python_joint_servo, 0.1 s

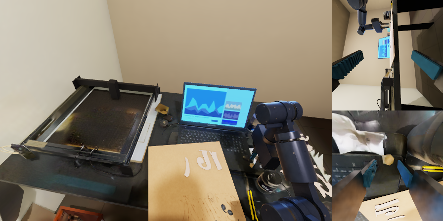R joints 144 -104 87 69 -7 -123 -74, 526 -381 56, 1 0 -100, -99 11 0, 40. L joints -34 -110 104 -78 58 -65 88, 218 89 12, 72 -68 10, 12 -2 -99, 92. Torso joints 529. Base. Camera 152 3 687, 75 1 -66, 1 -100 1
right.servo_j([2.509, -1.813, 1.517, 1.197, -0.115, -2.144, -1.291])
right.gripper.move(0.040)
left.servo_j([-0.594, -1.915, 1.814, -1.364, 1.004, -1.127, 1.535])
left.gripper.move(0.092)
torso.move(0.529)
base.move(0.000, 0.000, 0.000)

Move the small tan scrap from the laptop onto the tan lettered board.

right.servo_j([2.503, -1.811, 1.517, 1.197, -0.114, -2.140, -1.294])
right.gripper.move(0.039)
